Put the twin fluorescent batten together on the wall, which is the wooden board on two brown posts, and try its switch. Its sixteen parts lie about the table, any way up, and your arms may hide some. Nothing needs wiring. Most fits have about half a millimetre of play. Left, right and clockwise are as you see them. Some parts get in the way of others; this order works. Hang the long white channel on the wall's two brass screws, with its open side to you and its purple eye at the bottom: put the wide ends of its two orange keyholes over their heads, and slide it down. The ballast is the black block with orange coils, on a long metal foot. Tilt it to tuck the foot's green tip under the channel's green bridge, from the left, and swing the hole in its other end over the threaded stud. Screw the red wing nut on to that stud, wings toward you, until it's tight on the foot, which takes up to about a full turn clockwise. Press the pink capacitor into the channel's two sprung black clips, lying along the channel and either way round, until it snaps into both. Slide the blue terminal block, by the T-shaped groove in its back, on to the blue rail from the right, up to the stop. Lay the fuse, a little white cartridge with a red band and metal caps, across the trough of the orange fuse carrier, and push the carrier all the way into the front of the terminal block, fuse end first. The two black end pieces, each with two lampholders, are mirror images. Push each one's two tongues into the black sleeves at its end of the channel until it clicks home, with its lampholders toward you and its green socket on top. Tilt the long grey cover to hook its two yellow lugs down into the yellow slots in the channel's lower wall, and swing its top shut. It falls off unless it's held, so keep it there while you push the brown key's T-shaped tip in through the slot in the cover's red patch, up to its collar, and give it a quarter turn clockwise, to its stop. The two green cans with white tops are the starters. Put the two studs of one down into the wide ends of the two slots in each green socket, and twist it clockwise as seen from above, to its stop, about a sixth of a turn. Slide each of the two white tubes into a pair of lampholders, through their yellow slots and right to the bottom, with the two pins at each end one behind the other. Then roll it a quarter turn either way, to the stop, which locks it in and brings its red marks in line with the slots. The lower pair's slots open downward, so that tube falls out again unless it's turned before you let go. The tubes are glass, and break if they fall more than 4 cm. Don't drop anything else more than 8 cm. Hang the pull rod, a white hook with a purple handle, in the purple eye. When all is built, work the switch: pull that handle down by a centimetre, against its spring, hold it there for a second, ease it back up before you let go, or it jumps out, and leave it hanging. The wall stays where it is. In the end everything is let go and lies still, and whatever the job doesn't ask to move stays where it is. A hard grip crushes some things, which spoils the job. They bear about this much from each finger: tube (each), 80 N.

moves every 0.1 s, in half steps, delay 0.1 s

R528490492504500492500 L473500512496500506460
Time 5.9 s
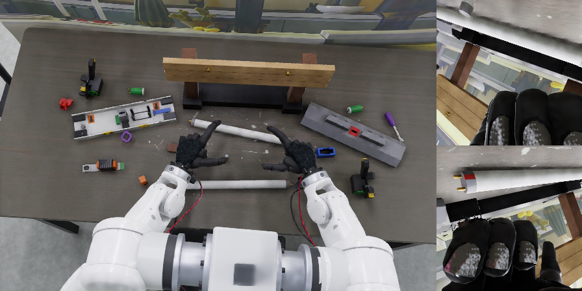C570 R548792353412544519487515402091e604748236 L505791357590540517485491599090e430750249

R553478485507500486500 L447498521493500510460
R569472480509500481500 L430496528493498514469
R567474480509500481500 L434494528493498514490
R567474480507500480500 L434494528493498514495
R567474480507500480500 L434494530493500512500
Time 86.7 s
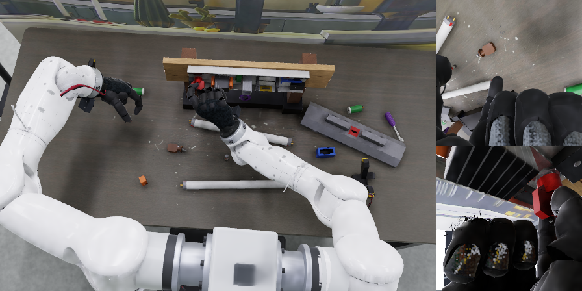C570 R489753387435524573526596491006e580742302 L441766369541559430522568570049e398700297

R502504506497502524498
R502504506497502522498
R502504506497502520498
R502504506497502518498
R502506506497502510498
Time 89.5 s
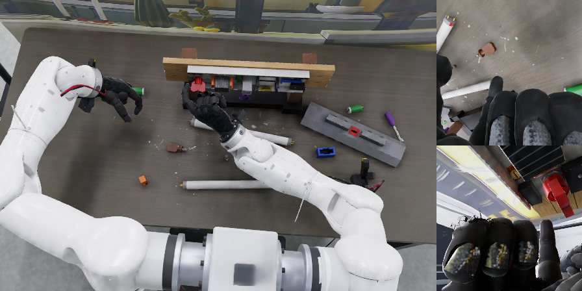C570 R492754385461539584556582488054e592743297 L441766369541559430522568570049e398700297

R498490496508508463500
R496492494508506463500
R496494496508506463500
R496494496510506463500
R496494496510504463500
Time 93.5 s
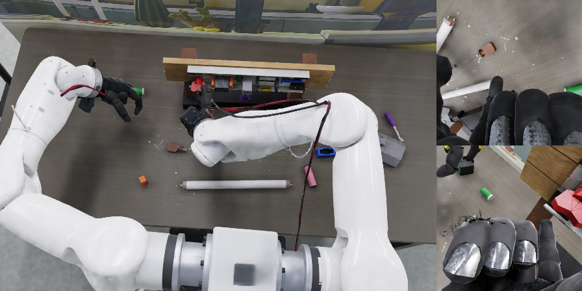C570 R489754383486489598521403492054e566676328 L441766369541559430522568570049e398700297

R502496506504486462500e436442476
R502496506503492476500
R502494506504498492500
hold
hold
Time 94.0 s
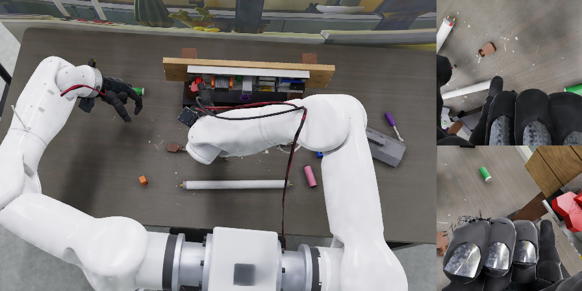C570 R489754383477491597502400492054e557666324 L441766369541559430522568570049e398700297

hold
R507498512500500500470
R511500519500500500470
R515498521500502500487
R509498513
R507500510
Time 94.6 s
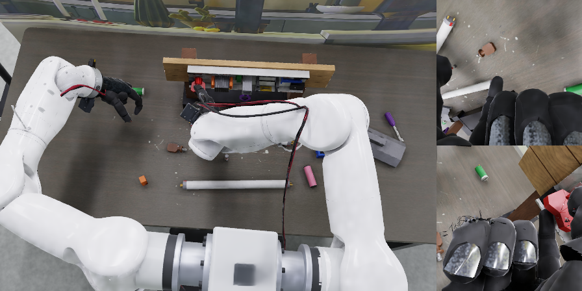C570 R491754386477491597502400492024e558666325 L441766369541559430522568570049e398700297

R509500512
R511500515
R511500515
R509500513
R504500508
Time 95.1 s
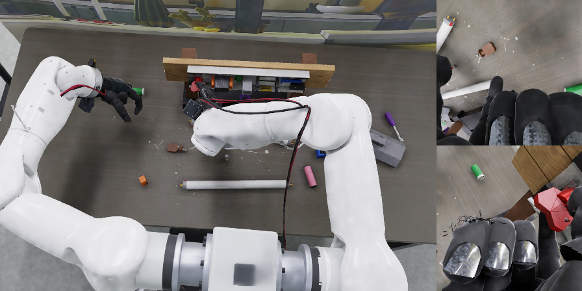C570 R492754388478492597501400492024e559666325 L441766369541559430522568570049e398700297

R502500504
hold
hold
R502500502500500500476
R500500502500500500476
R500498500502500500486
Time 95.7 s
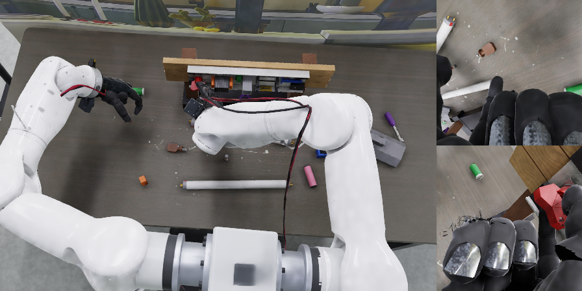C570 R493754389478492597501400492017e559666325 L441766369541559430522568570049e398700297

R500498500502500500487
R500500500500500500487
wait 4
R500502502495502516490
R500504504490504531490
R500504504492502539490
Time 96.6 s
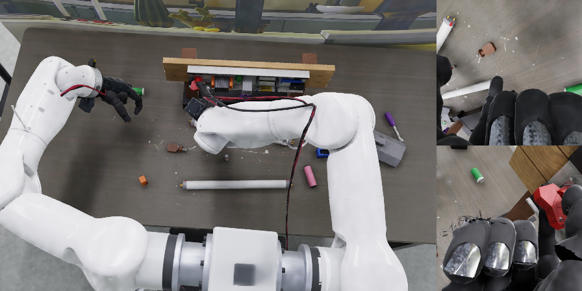C570 R493754389479492597508401494017e562668326 L441766369541559430522568570049e398700297

R500502504498500540490
R500504504503500542490
R500504504503502542490
R500504504501502542490
R500502504501500542490
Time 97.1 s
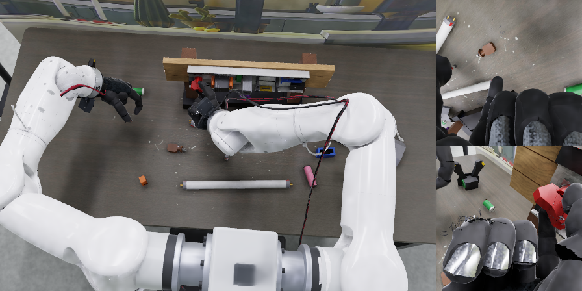C570 R492755389483486597543410494016e577679328 L441766369541559430522568570049e398700297

R500502504500500540490
R500502504500502540490
R500502504501502542490
R500502504501502542490
R500502504500502540490e512544493
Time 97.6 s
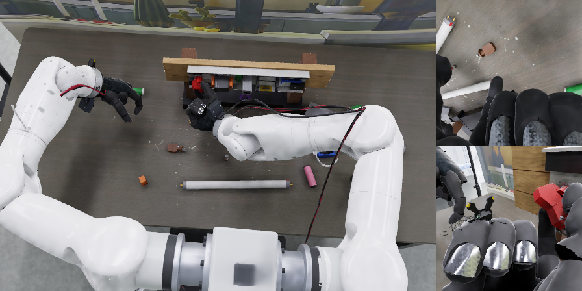C570 R492755390490479597575434494016e587694327 L441766369541559430522568570049e398700297

R500504504500502540490e506540494
R500504504502500540490
R500504504500500540490
R500502504500502540490
R500502504500502540490
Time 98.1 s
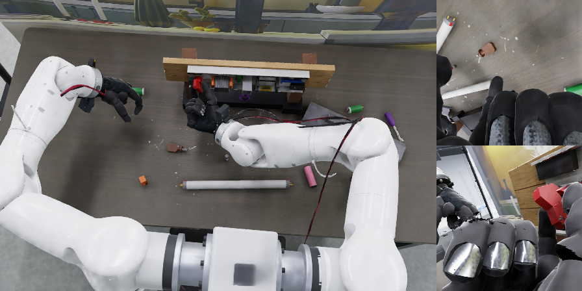C570 R491755390497476597592462494016e588705325 L441766369541559430522568570049e398700297

R500502504500502540490
R500504504500502540490e475538491
R500504504500502540490e469536492
R498504504500502538490
R500502504500502538490
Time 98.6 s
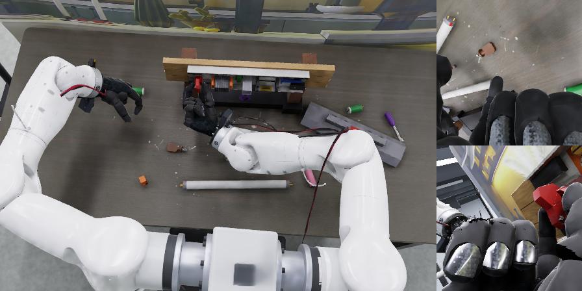C570 R491755390507475597600501493016e582717321 L441766369541559430522568570049e398700297

R500502504500502540490
R500502504500502540490
R500502504500502540490e447530487
R500502504500502540490e441524487
R498502504502502538490
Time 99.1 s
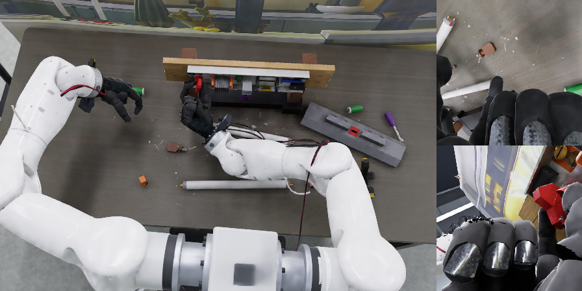C570 R490755390515479597593537494016e572727317 L441766369541559430522568570049e398700297

R500502504502502538490
R500502504500502538490
R500502504500502526490
R500502504499502516490e461504488
R502502504500502508493e478498497
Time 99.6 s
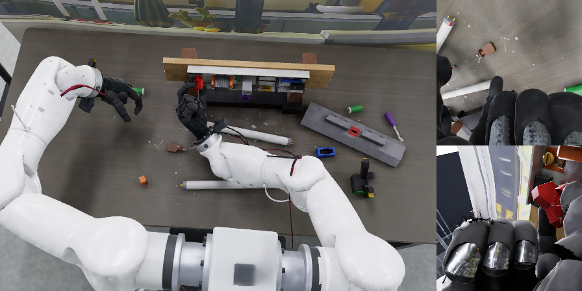C570 R490755390521483596579561493010e560732312 L441766369541559430522568570049e398700297

R500500500502500502494
R502500502500500500494
R502500502498500500494
hold
hold
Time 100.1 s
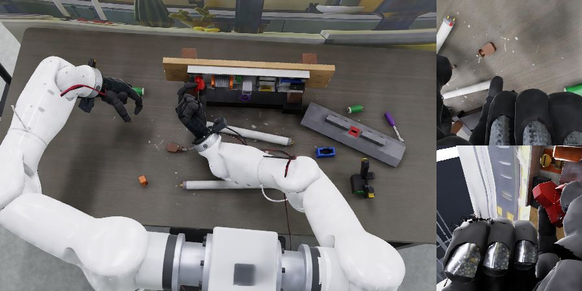C570 R490755390521483596579561494010e558732311 L441766369541559430522568570049e398700297

hold
hold
R501500490500500500540
R501500480500500500540
R499500476500500500536
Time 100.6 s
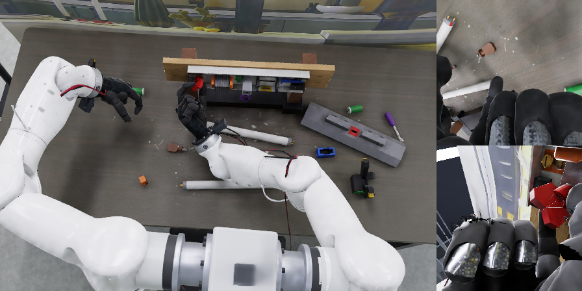C570 R490755389521483596579561493030e559732312 L441766369541559430522568570049e398700297

R494500474500500500514
R495500482500498500506
R497500490495498486500
R502498496492498470500
R502494494492498464500
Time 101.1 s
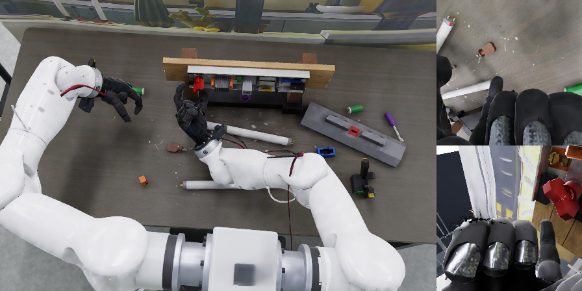C570 R490756386521483596585552491054e565729315 L441766369541559430522568570049e398700297

R500494492492496464500e548446537
R497494490492496466500e540444534
R498492492494498464500
R498494492492498464500
R498492492492498464500
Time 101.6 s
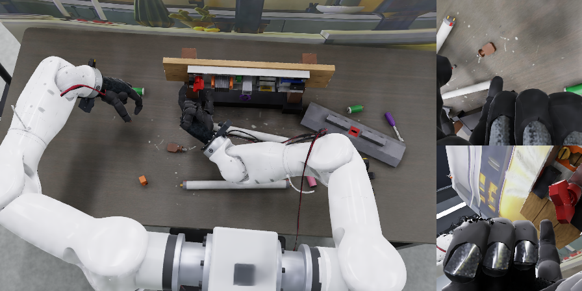C570 R491755385516485598597522488054e576716322 L441766369541559430522568570049e398700297

R500492492492500464500
R498492492492500464500
R495494490492500464500
R496492492494502464500
R496492492494502464500e512462507
